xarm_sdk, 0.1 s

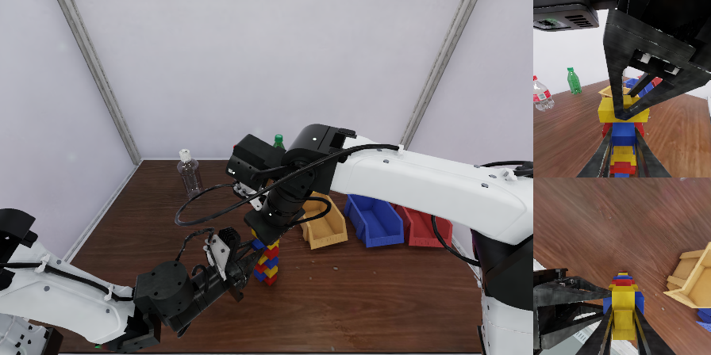R 210 9 186, 24 23 -94, 70 -71 0, 26. L 190 29 158, 69 -73 -2, -73 -69 1, 26. Camera -80 6 575, 77 0 -63, 0 -100 0
right.set_servo_cartesian([209.6, 8.6, 185.9, -179.9, -19.3, 44.3])
right.set_gripper_position(233)
left.set_servo_cartesian([190.1, 29.5, 157.6, 145.7, -88.8, -12.3])
left.set_gripper_position(233)

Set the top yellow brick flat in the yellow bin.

right.set_servo_cartesian([211.1, 11.7, 203.3, -179.8, -19.9, 44.3])
right.set_gripper_position(0)
left.set_servo_cartesian([190.1, 31.7, 153.1, 174.4, -88.1, -40.4])
left.set_gripper_position(0)
